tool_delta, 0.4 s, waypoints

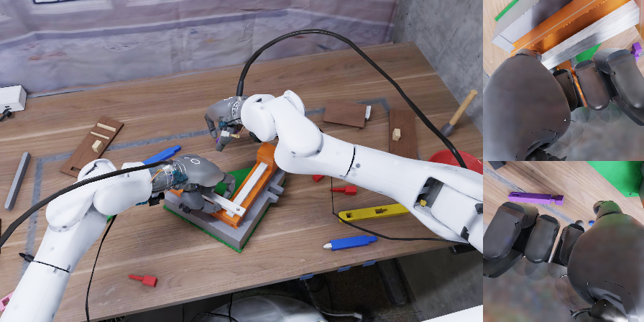R -61 742 563, -13 99 -3, 21 0 -98, 25, tips -31 -140 247, -30 -176 249, -8 -135 151, 11 -139 143, 32 -146 135. L -43 771 410, 31 94 -14, 47 -2 88, 15, tips -19 155 237, -19 177 238, 0 141 147, 18 145 139, 35 150 128. Camera 883, 0 83 56, 100 0 0

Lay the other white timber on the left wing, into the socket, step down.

R500500500500500500499t500500500i500500500 L515501496499502499485t500500500
